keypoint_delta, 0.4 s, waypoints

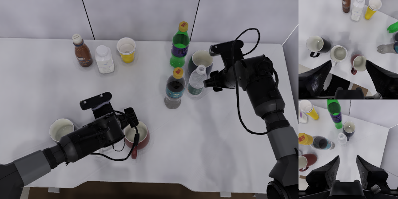R 215 698 370, -2 92 38, 97 -7 23, 47. L -113 765 256, -10 93 37, 92 -5 38, 99. Camera 947, 0 92 40, 100 0 0

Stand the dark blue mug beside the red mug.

R502571643532503512524491501 L331440470535491492509490560
